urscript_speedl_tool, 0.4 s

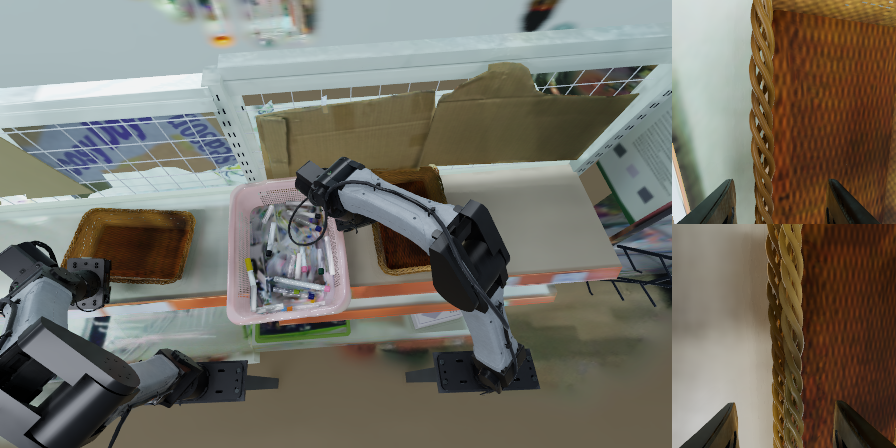R 62 697 359, 38 87 31, 90 -42 10, 46. L -536 716 216, -24 88 41, 4 -41 91, 45. Camera 790, -2 90 44, 100 2 0

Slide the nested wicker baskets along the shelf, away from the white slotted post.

speedl(in_tool([-0.001, -0.001, 0.037, 0.00, 0.01, 0.00]), a=5) # right
rq_move(136) # right
speedl(in_tool([-0.001, 0.000, 0.000, -0.01, 0.00, 0.01]), a=5) # left
rq_move(137) # left
